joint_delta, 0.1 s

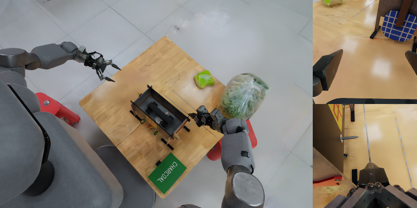R joints 13 60 -87 52 57 14 -51, 541 -48 107, -6 70 -71, 100 8 -1, 2. L joints 43 -27 20 -47 -64 -35 74, 403 412 123, 42 -82 -38, -88 -48 5, 87. Camera 171 -177 1111, 26 28 -93, 73 -68 0

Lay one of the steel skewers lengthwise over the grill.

R559445522606486437501498 L500500500500500500500501
